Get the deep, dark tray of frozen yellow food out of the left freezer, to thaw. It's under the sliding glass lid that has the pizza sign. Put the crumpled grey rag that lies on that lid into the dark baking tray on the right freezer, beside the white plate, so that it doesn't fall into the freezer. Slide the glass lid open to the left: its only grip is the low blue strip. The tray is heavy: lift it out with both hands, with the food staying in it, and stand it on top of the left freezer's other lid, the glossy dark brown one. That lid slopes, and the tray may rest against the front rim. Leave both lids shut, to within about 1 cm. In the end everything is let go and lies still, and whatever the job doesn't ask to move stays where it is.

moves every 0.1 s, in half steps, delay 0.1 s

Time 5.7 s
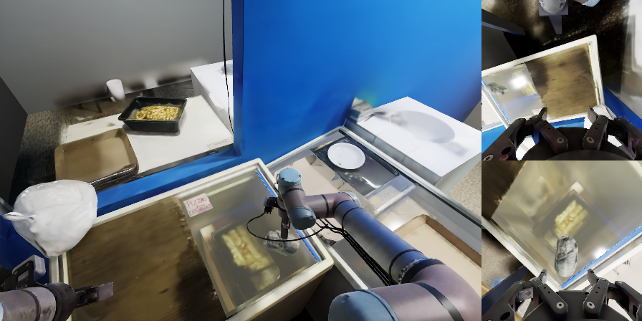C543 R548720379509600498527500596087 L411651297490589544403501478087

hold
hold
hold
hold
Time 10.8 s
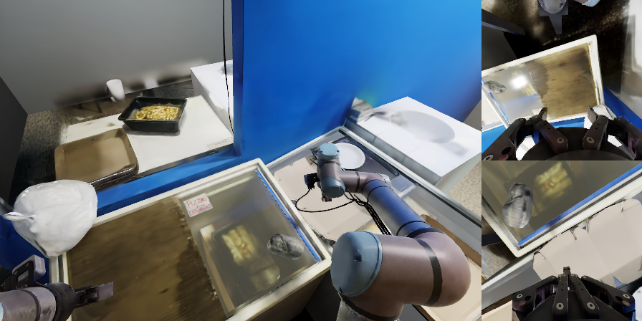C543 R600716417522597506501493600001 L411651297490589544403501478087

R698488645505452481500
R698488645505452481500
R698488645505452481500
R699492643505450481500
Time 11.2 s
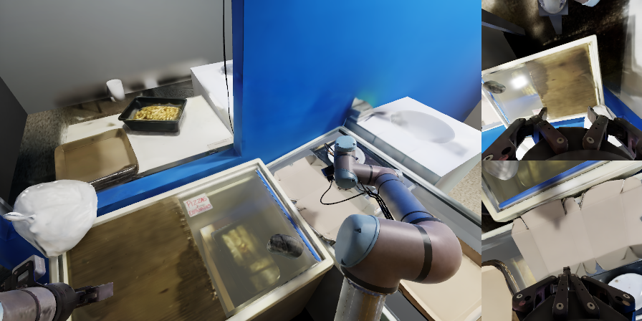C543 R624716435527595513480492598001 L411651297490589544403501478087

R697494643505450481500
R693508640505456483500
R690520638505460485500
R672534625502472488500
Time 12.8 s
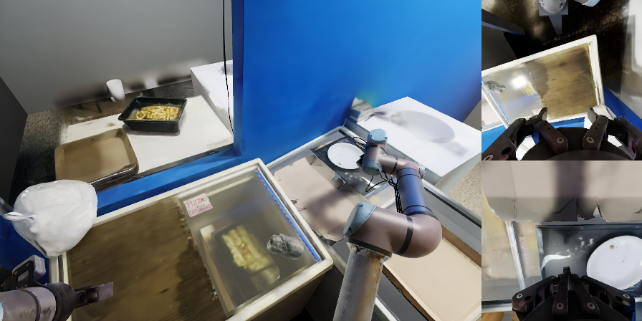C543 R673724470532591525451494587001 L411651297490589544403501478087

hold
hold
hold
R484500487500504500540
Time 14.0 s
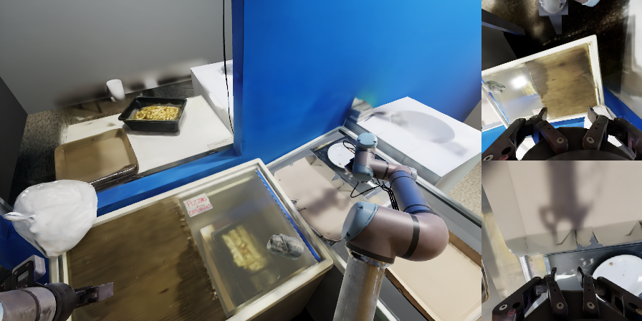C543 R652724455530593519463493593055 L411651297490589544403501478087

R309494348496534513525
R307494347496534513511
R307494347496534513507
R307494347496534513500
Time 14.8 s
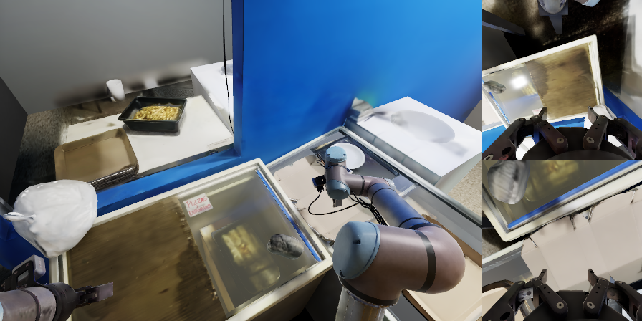C543 R606723419523597508492494600087 L411651297490589544403501478087

R305494345495534515500
R305494347495534515500
R305494347495534515500
R312496350496534513500
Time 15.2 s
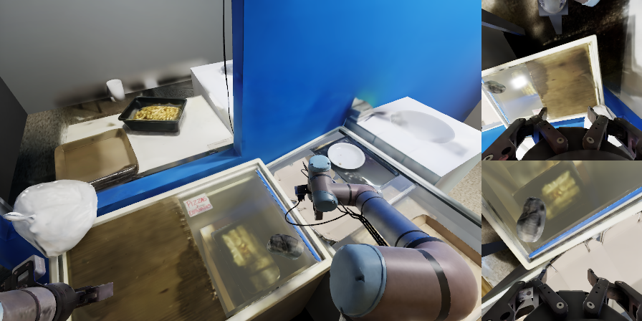C543 R582723401518598503507496600087 L411651297490589544403501478087

R318496355496534513500
R339496371496530511500
R361496387496526510500
R397496415497520508500
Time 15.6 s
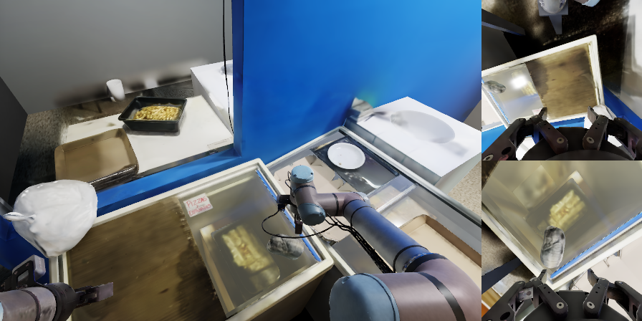C543 R560722384512599499521498598087 L411651297490589544403501478087

R426498437499514506500
R454498460499508504500
R474498475
R486498487
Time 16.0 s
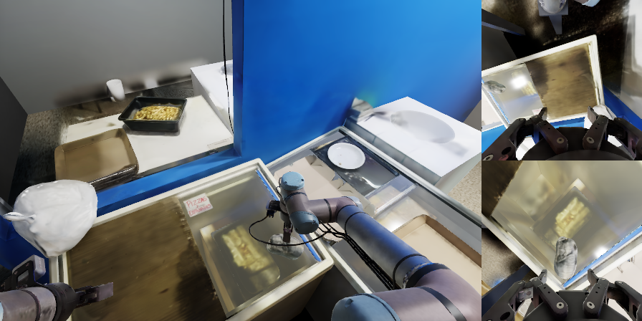C543 R550722376509600497527500596087 L411651297490589544403501478087

R493498493
R497498495
hold
hold
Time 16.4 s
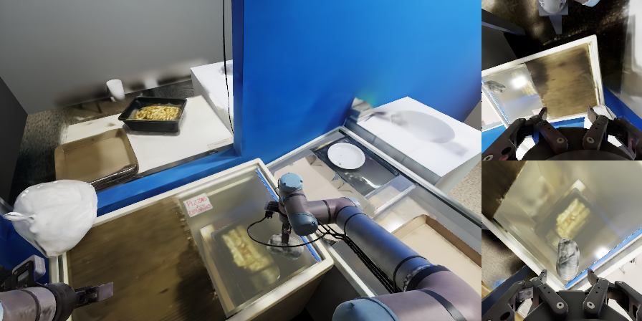C543 R549722375509600497528500596087 L411651297490589544403501478087

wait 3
R503520505500502500500
R509542508500506500500
R512572512500508500500
R518596515500512500500
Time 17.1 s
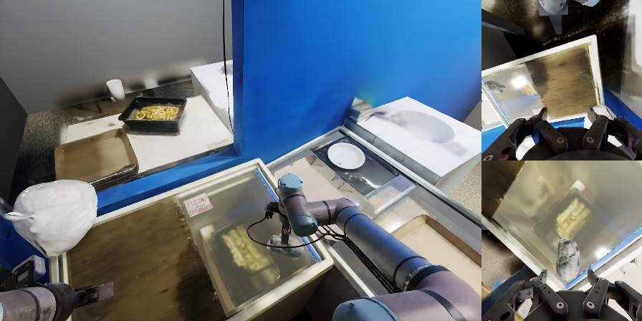C543 R549723375509600498528500596087 L411651297490589544403501478087

R518600513500512502500
R516596511500510502500
R513588508500506502500
R510580504
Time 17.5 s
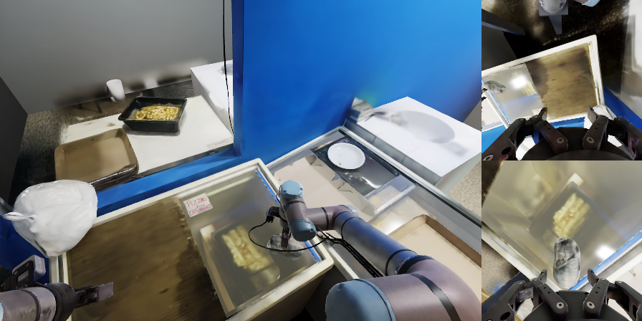C543 R551734376508600497533500595087 L411651297490589544403501478087

R508576501
R508572499
R506572499
R506572499
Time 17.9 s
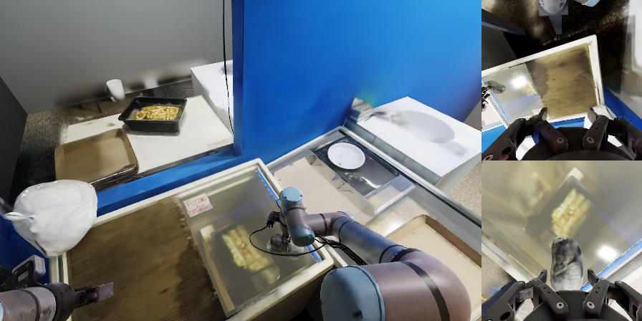C543 R552743377508600497534500594087 L411651297490589544403501478087

R506568499
R506564499
R504548499
R504532499
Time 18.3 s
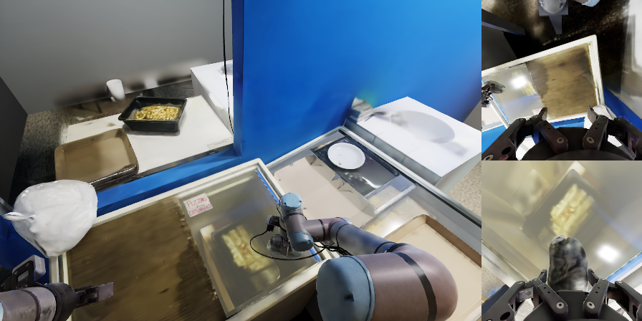C543 R552751376508600497534500594087 L411651297490589544403501478087

R502520500500500500460
R502510500500500500460
R502506500500500500460
R502504500
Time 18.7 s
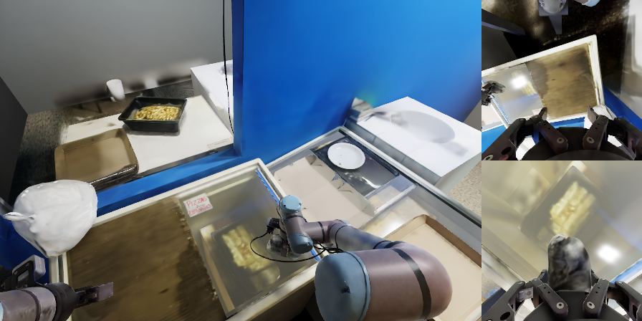C543 R553754376508600497534500594083 L411651297490589544403501478087

R500504500500500500460
R500504500500500500460
R500504500500500500460
hold
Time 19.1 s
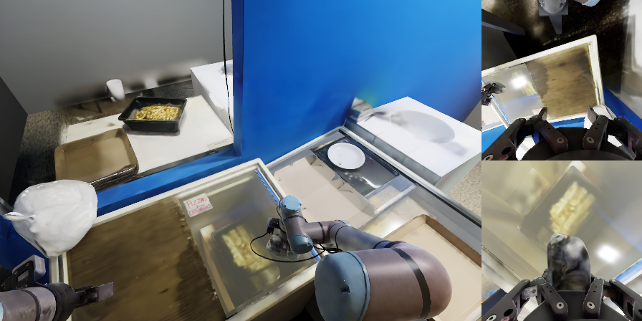C543 R553754376508600497534500594077 L411651297490589544403501478087

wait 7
R502480500
R504458501
R508426503
R509396510
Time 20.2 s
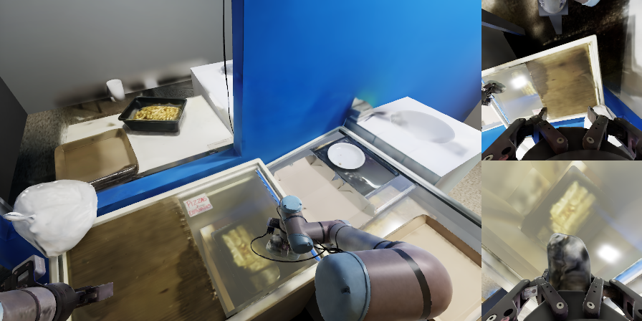C543 R553753376508600497534500594075 L411651297490589544403501478087

R509396510500500500460
R509402510500500500460
R507428507500500500460
R503452505500500500460
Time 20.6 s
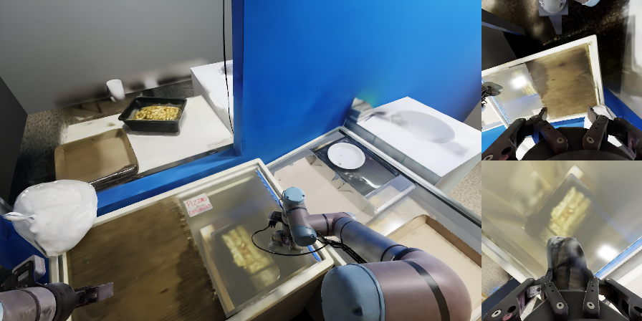C543 R554742377508600497534501594066 L411651297490589544403501478087

R501472504500500500460
R502484502
R500490502
R500492502
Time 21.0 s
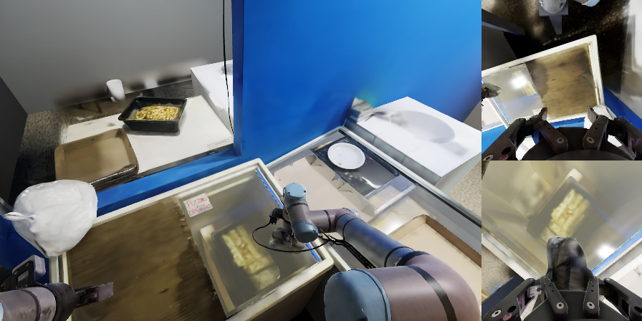C543 R554738377508600496534501594065 L411651297490589544403501478087

R500494502
R500496502
hold
hold
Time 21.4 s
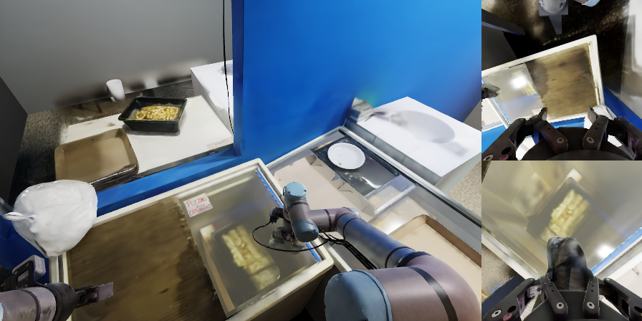C543 R554737377508600497534501594065 L411651297490589544403501478087

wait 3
R512490510500498498490
R527478521501496496490
R552458539503490494490
R572440555503486494490
R593428573503482492490
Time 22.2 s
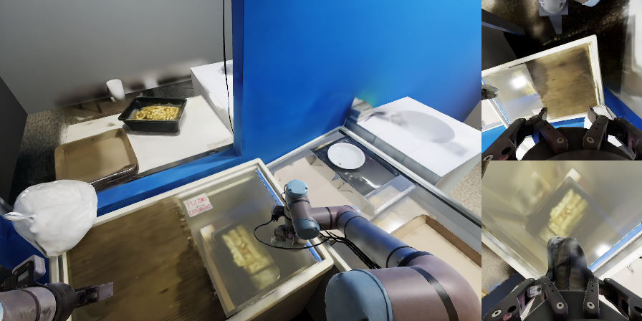C543 R557735380509600497532500595065 L411651297491589544403501478087

R610420584501480492490
R622422594502476490490
R631426599502474490490
R646438610502470486490
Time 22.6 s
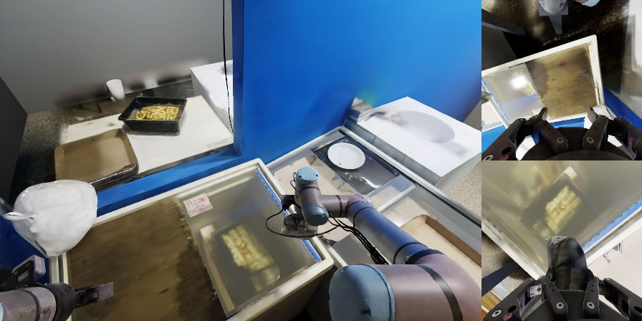C543 R569725390512599500524497597065 L411651297491589544403501478087

R656446618502464486490
R667460626505462485490
R672470631505460483460
R676480633505458483460
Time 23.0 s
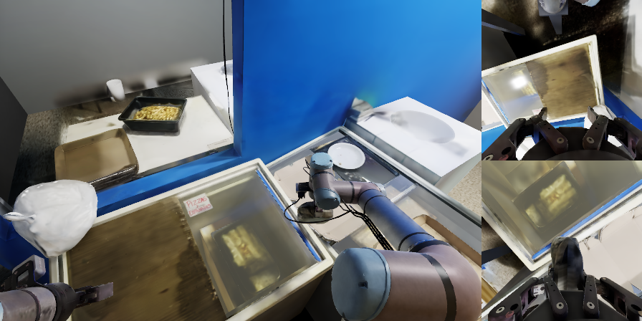C543 R587718404518598503510495599055 L411651297491589544403501478087

R678486636505458483460
R679490638503458482460
R679494638503458482460
R679494638503458482490
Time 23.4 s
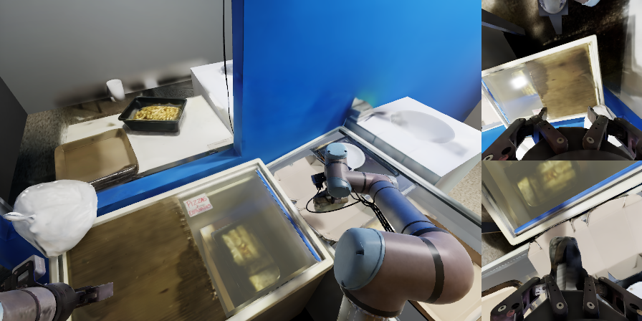C543 R608716420524597509492493599052 L411651297491589544403501478087

R679494638503458482490
R679494638505458483490
R679496638505458483490
R680500636505458483490
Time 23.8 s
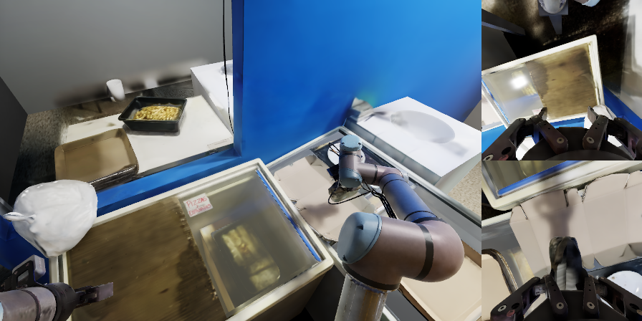C543 R630715437528595515474492596052 L411651297491589544403501478087

R680506636505456483490
R674520633503464484490
R670534631502470488490
R651546615501480492490
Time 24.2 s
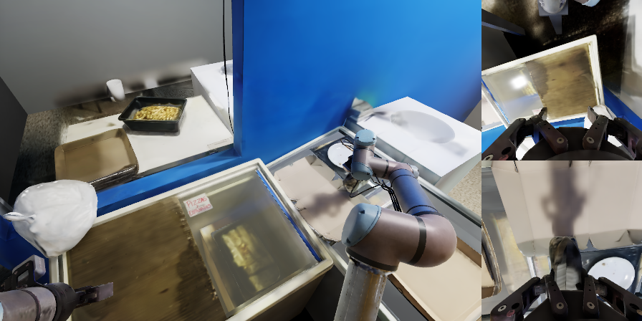C543 R651715454532592523457493590052 L411651297491589544403501478087

R631554599501488496490
R603552576500494498490
R579548558
R552536537
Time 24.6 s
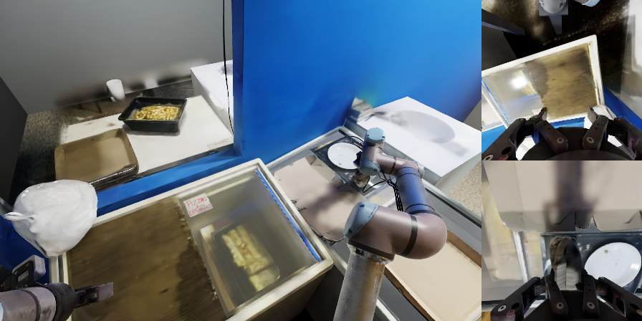C543 R667720467532591525451493587052 L411651297491589544403501478087

R531524521
R516516511
R507510505
R504508503
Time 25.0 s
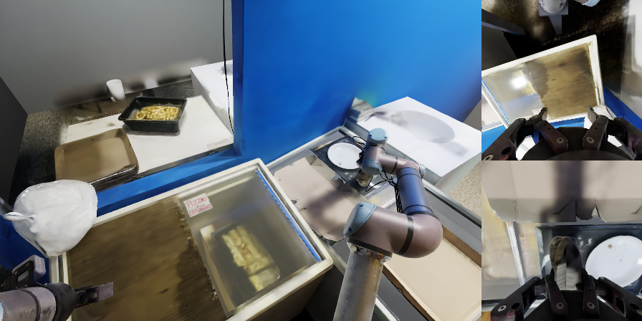C543 R672723470533591526451493587052 L411651297491589544403501478087

R502506500
R500506500
R500504498
hold
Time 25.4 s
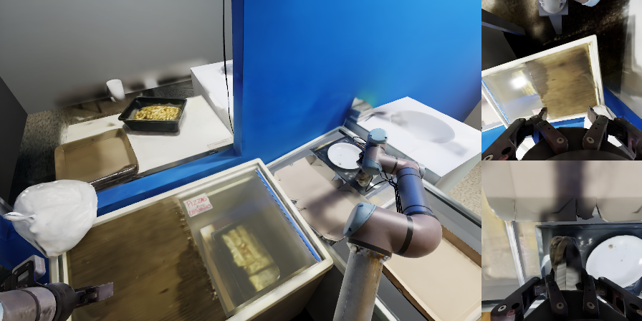C543 R673724470532591525451493587052 L411651297491589544403501478087

hold
hold
hold
hold
hold
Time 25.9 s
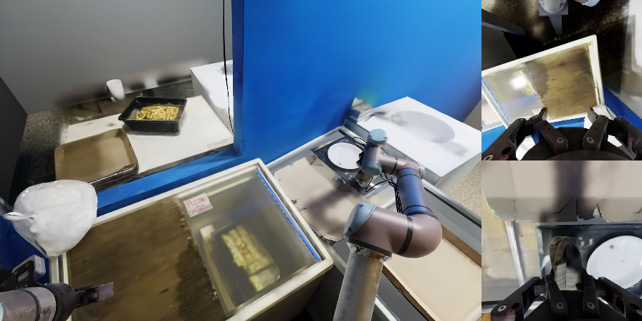C543 R673724470532591525451493587052 L411651297491589544403501478087

R500496502
R500494502
R500494502
R505506505
R509520508
R512534510
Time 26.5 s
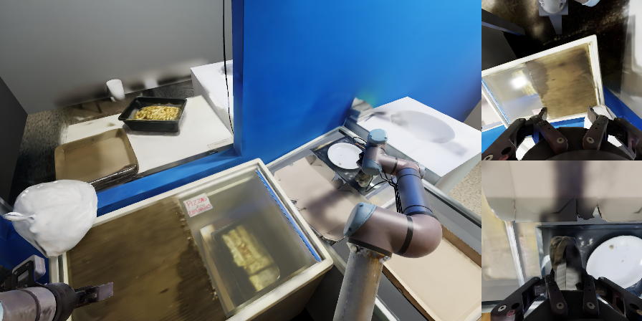C543 R673724470532591525451493587052 L411651297491589544403501478087

R516550511
R518556513
R518558513
R518556513
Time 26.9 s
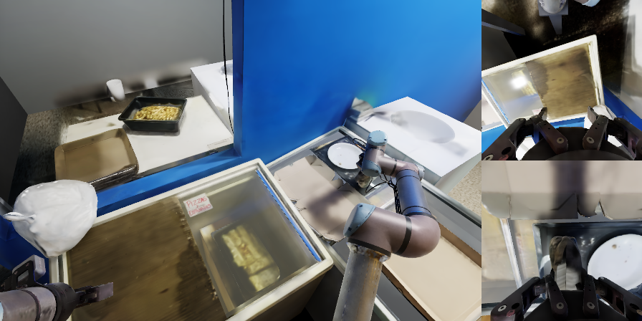C543 R674728472533591526451493587052 L411651297491589544403501478087

R516554511
R513542508498500500536
R507530505498500500536
R504522503498500500536
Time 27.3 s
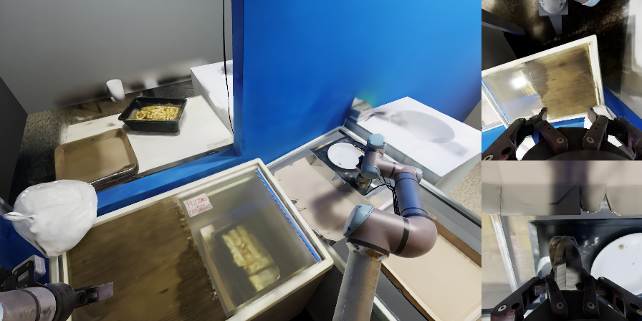C543 R676733473533591526451493587052 L411651297491589544403501478087

R502516500498500500536
R502514500498500500533
R500510498500500500517
R500508500
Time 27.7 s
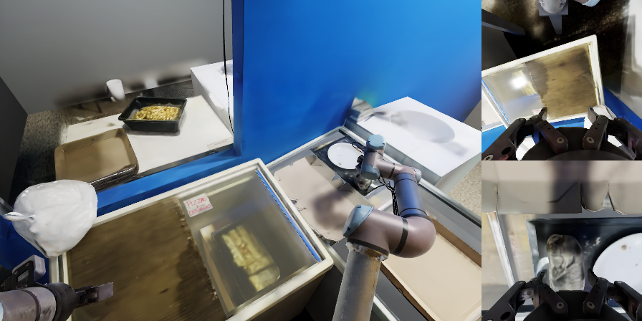C543 R677735474533591525451494587087 L411651297491589544403501478087

hold
hold
hold
hold
